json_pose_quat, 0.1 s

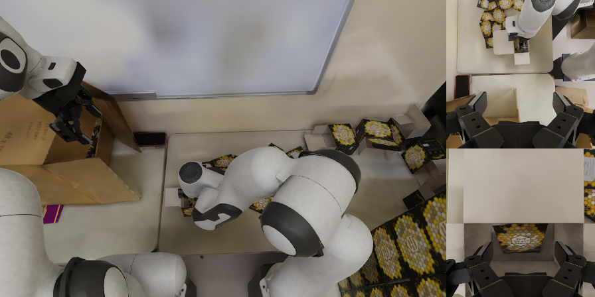R 324 94 99, 19 1 -98, 7 -100 0, 79. L 325 332 561, -1 -30 -96, -100 2 1, 85. Camera -102 11 1097, 55 -3 -84, -4 -100 1
{"right": {"position": [0.324, 0.094, 0.099], "rotation": [0.004, -0.995, -0.032, -0.097], "gripper": 0.079}, "left": {"position": [0.325, 0.332, 0.561], "rotation": [0.109, 0.692, -0.706, 0.103], "gripper": 0.085}}

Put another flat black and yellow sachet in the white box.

{"right": {"position": [0.324, 0.089, 0.135], "rotation": [0.003, -0.995, -0.028, -0.092], "gripper": 0.085}, "left": {"rotation": [0.109, 0.692, -0.707, 0.102]}}
